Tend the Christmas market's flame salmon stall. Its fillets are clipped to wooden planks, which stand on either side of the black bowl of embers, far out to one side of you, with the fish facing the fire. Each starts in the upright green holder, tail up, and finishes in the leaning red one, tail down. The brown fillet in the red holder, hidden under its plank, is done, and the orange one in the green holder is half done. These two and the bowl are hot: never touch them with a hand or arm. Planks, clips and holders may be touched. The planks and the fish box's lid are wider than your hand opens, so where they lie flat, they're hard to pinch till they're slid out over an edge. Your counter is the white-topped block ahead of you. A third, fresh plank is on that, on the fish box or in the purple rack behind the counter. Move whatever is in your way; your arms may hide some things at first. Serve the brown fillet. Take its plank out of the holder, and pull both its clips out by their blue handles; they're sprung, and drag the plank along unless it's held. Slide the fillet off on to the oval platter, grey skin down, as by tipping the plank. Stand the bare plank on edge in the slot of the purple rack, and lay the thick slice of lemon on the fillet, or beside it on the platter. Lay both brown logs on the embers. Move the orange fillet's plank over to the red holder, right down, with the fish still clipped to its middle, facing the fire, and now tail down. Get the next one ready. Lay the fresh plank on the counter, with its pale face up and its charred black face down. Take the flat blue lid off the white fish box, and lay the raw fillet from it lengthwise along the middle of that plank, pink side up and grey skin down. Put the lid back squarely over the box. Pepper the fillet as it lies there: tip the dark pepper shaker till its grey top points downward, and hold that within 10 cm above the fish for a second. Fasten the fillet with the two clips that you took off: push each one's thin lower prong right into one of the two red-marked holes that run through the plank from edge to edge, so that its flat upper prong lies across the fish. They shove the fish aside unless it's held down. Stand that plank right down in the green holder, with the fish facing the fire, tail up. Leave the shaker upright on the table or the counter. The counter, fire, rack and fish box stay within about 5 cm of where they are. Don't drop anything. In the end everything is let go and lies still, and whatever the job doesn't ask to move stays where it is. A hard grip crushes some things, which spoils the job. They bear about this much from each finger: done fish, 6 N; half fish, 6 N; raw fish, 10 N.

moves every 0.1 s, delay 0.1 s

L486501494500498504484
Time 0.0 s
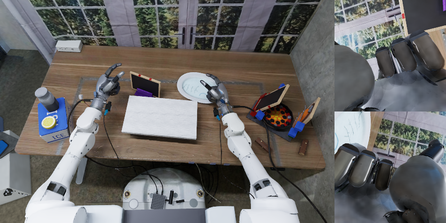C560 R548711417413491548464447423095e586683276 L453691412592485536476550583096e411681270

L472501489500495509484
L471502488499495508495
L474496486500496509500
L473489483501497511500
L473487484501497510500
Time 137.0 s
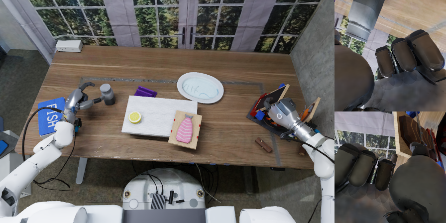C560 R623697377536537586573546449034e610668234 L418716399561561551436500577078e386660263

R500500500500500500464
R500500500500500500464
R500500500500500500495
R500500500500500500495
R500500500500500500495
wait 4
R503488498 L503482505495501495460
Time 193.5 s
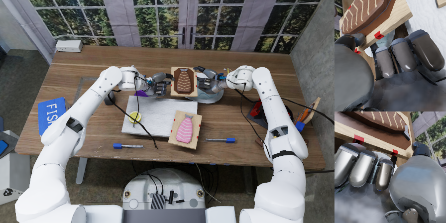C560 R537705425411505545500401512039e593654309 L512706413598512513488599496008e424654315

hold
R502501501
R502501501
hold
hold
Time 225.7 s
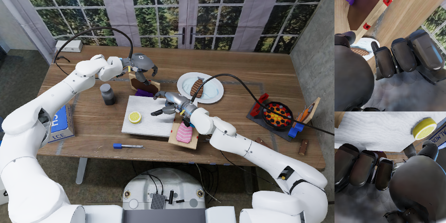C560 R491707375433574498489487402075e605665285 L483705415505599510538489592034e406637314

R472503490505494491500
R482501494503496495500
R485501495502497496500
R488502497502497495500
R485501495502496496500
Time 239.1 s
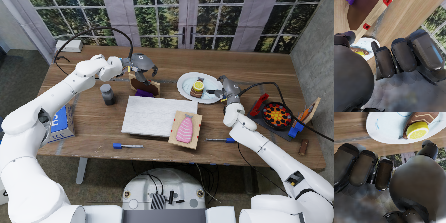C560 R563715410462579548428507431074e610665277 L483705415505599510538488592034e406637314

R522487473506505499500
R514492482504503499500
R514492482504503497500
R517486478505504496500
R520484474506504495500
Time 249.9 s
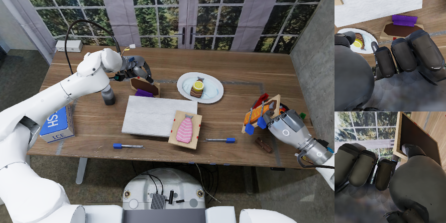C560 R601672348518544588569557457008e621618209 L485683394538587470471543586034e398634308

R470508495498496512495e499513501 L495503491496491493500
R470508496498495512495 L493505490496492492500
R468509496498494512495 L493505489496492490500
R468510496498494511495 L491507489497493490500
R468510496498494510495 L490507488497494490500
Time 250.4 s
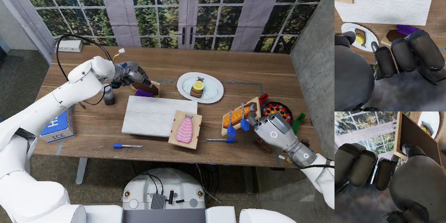C560 R584673346500547588560570462008e621623212 L483684389556578472466553578034e394641301

R466510497498493511495 L489507486496495489500
R467510497498492511495 L488506486497495489500
R468510497497492509495 L486506485497496489500
R467510497497491508495e503515515 L486505483496497488500
R466509497498490508495e503517517 L485505484496497488500
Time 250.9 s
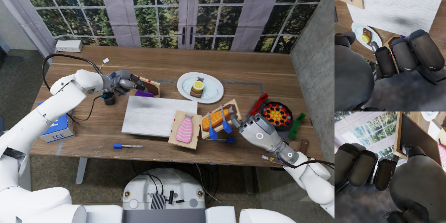C560 R566675345479547586552579469008e624627220 L478685382572563472472563572034e388647288

R467506498498490507495 L484505484495497489500
R466505498498490506495 L483505483495497489500
R465505497498489506495 L484504482495497489500
R480506498498494503495e500513510 L488505489497498494500
R481504498498494502495e498515507 L488504488497498494500
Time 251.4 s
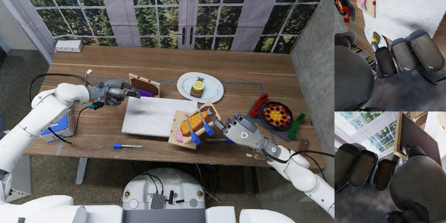C560 R548675343459545579548585477008e626632231 L472685374585545471484573567034e382648274

R473499498498491503495 L489499483495499491500e495504476
R465497497499488504495 L485502480494498490500e496505473
R480501498499493502495e499513512 L490502488496498493500
R481502497498493501495e497517507 L489502486496499493500
R474496497498490501495 L488497482495499490500
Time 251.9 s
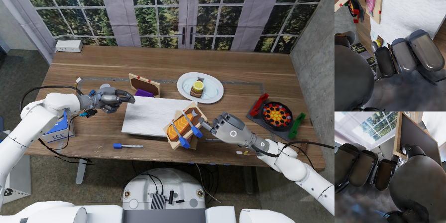C560 R535674341445544571548586483008e626636239 L468683367591531471494578562034e380649264

R467491496499488501495 L485499479494499489500
R480497497499493501495e499511513 L490503486496499494500e501507483
R480497496498492500495e497516510 L490502486496499494500e502509483
R474493497498490500495 L490495481494499490500
R468486497500488500495 L487495478493499489500
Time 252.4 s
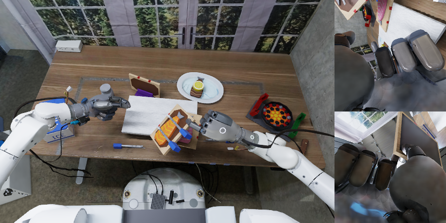C560 R522670339434544560549587490008e626641247 L463681359594514469506583556034e380650255

R480495497499493500495e497513514 L490499487496499494500
R481494496499493499495e494522510 L490499487496498494500
R475489496498491499495 L489494481495499490500
R469482495500488499495 L487494476493499489500
R480489498500492500495e490523517 L491498486495499493500
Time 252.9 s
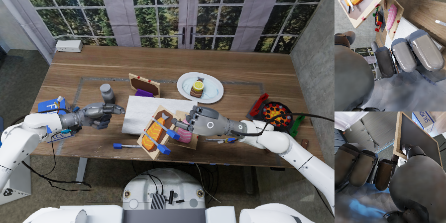C560 R509664336425546548551586498008e624645258 L459678350595496470519585549034e380651246

R480489498499493500495e488526517 L491498486495499494500
R475486497499491499495 L489493480494499491500
R470480495500489499495 L486493476493499489500
R470480494499488498495 L486493476492499489500
R470480494499488498495 L486493476492499490500
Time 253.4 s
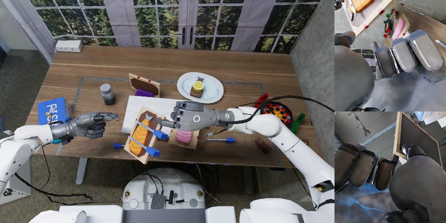C560 R497657332419548534553585506008e619654271 L454674341593478472532586540034e382652237

R472481495500490498495 L487493477493499491500
R481488497500493499495 L491496485495499494500
R485491497499494499495 L494497487496499495500
R486492497498495498495 L494495487496500494500
R486491496499495498495 L494496487496500494500
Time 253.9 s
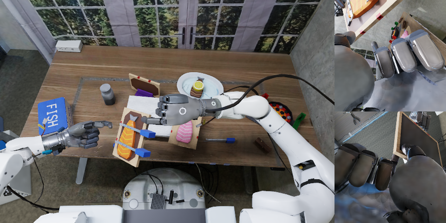C560 R486649330417550522554583514008e612656286 L449670332590463475543584533034e383652229

R488494497499495499495 L495497490497499496500
R490496498499496499495 L496498492497499497500
R492498499499497499495 L497498493498500497500
R494498499 L497498493498500498500
R494499499498498499495 L497498494498500498500
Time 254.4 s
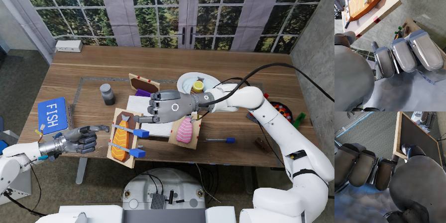C560 R481645328416551517554582518008e607656293 L447669328587457477549582529034e384652225

R494499498498497499495 L497498494498500498500
R493499498499497499495 L498498494498500497500
R496500499 L499499496
R498502500 L499501498
R499503500
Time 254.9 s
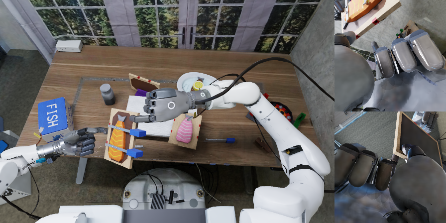C560 R479643327416552515554582520008e605655297 L446668326586453478551581527034e384652224

R500504500
R500503500
R500503499
R499502499
hold
hold
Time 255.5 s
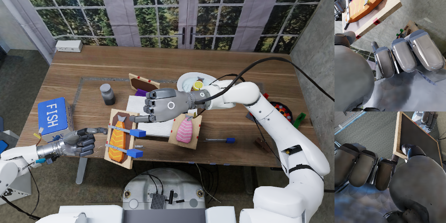C560 R479644327416553514554582519008e605655297 L446668326586453478551581527034e385652223

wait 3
L510498499502498499500
L517498498504497497500
L519497496504498496500
L512498498
L509496498
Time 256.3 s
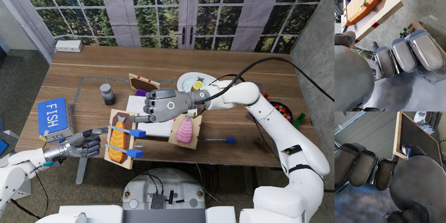C560 R479644327416553514554582519008e605655297 L451668325585451479553579532034e387655220

L509494499
L509494498
L507495498
L507495498
L507495498
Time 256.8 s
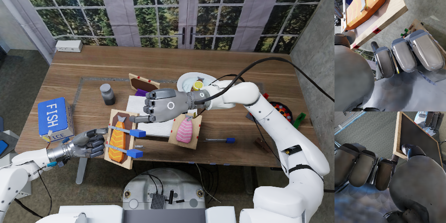C560 R479644327416553514554582519008e605655297 L455666324585451479553578533034e388655219

L507496498
L505497499
L502498499
hold
hold
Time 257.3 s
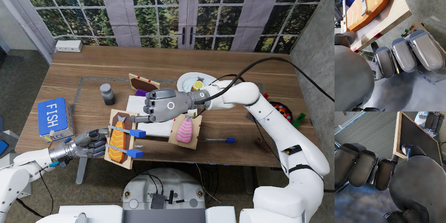C560 R479644327416553514554582519008e605655297 L457665324585451479553578533034e388655219

hold
L501499500500500500465
L501499500500500500465
L500500500500500500495
L500500500500500500495
L500500500500500500495
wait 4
R500500500500500500540
R500500500500500500540
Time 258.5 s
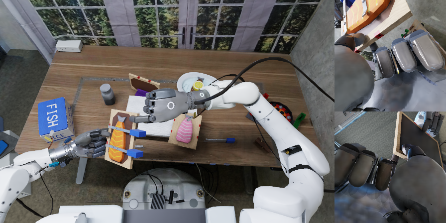C560 R479644327416553514554582519013e605655296 L457664324585451479553578533008e388655219

R513493498500500500527
R526485496500500500507
R520489499
R517498503500503499500
R522503503498505500500
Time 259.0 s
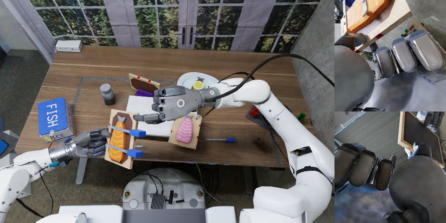C560 R486640326416552514554582518045e610652293 L457664324585451479553578533008e388655219

R526512510495509502500
R526522514493511502500
R517520509495508501500
R517519508495508501500 L501503513502496498495
R521522511493510501500 L501507527504492496495
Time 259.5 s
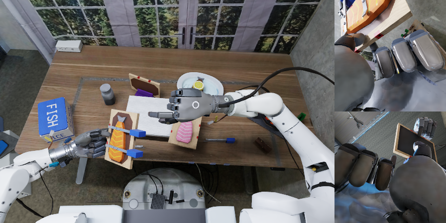C560 R496645331416550521552585504045e617650280 L457665325585451480553578533008e389656219

R520523511493510500500 L501507527504492496495
R520522509493509501500 L502506529504492496495
R522521509492510501500 L502506534505490496495
R523524510492510501500e503504472 L502507536505489495495
R523524509492510501500e500508473 L503506536505490495495
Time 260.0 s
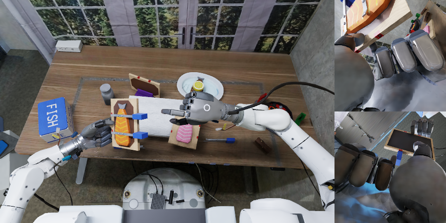C560 R506654337419551529549586485045e622648268 L457670339584447490551572547008e394666223

R524522510492511501500 L503507537506490495495
R524522510492511500500 L503506536506489495495
R524523509491510500500 L503506536505489495495
R524523508491510500500e497509474 L503506537505490495495
R524522508492511500500e496512474 L503506537505490495495
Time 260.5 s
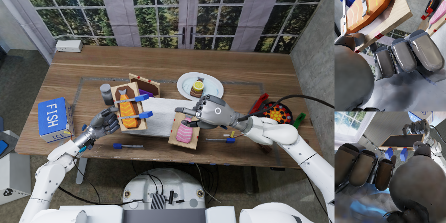C560 R517664342424554536543583465045e623649256 L458675357582442501545564562008e405678231

R525520508492511501500 L503506537506489494495
R526520508492511501500 L503506537506489494495
R525521507492510500500 L503506538505489495495
R525521506492510500500 L503505538505490495495
R525520506492511500500 L503505538505490495495
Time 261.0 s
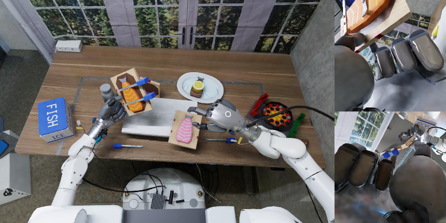C560 R528673346430558542533578447045e622652245 L458680374576436511536555575008e418687242

R525520506491511500500 L503506538505490495495
R527521505491511500500 L502502524504494497495
R529522506491512500500 L502497509502498498495
R524518504492510500500 L500496502
R524518503492510500500 L500497501
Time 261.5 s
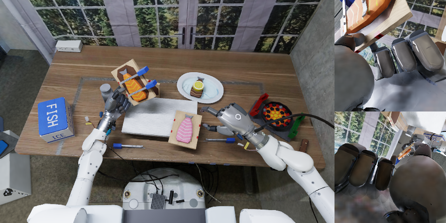C560 R541682349438564546520569431045e620652235 L459682385571431516530550581008e427691252

R528520504491511500500 L500497501
R522517503493509500500 L500497501
R524517503493510500500 L500497501
R528519503491511501500 L500498501
R523517501492509500500
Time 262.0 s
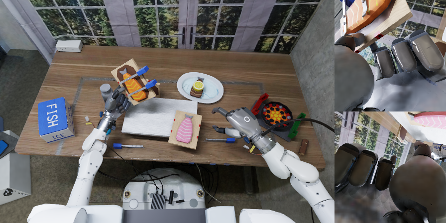C560 R553691352446569547506559420045e619652228 L459682385571431515530549581008e428691252

R524517501493510500500
R527518501492511500500
R522516500492509500500
R522515500493509500500
R527517501492511500500
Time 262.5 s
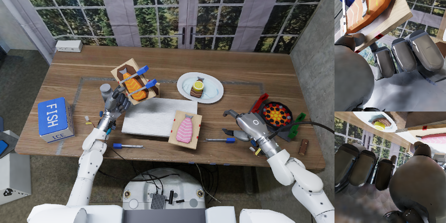C560 R566699353454576546490548413045e616652221 L459682385571431515530549582008e428691252

R523515500493510500500
R522514499493509500500e493504489
R526516498492511501500
R524513500493510501500
R523513498493509500500
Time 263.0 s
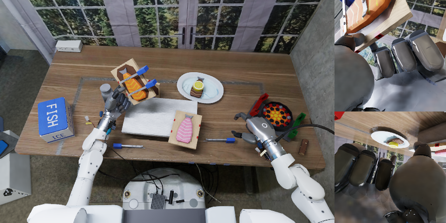C560 R579707354462581544473535410045e613653216 L459682385571431515530549582008e428691252

R527515498492511500500
R523514497494510500500
R522513497494509501500
R526516496492511501500
R524513496493510500500
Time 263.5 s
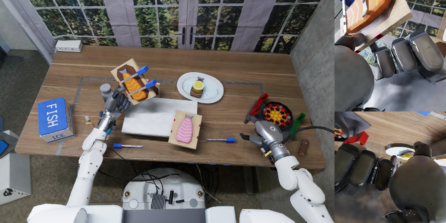C560 R591715353469586540456524413045e611654213 L459682385571431515530549582008e428691252

R523512495494509501500
R527514494493511501500
R525513495493510500500
R523511495494509501500
R524510495495510501500
